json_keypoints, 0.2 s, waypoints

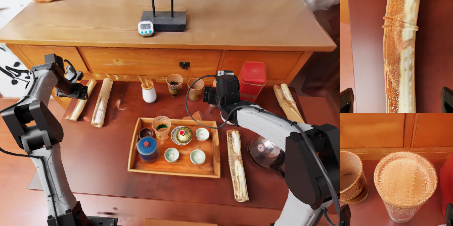R 529 -160 117, 85 -2 -53, -1 -100 1, 89. L 532 504 49, 33 11 -94, -3 -99 -13, 85. Camera 13 -1 698, 56 6 -83, 6 -100 -3
{"right": {"points": [427.6, -158.3, 181.2, 530.0, -105.7, 117.1, 528.5, -214.7, 117.8]}, "left": {"points": [492.6, 490.5, 161.3, 530.7, 451.9, 42.1, 534.0, 556.0, 55.6]}}

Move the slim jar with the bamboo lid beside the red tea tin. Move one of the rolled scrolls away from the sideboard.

{"right": {"points": [441.4, -162.0, 158.8, 542.9, -109.4, 93.2, 541.4, -218.4, 94.0]}, "left": {"points": [500.2, 490.3, 142.4, 539.2, 451.4, 23.6, 541.7, 555.5, 36.7]}}
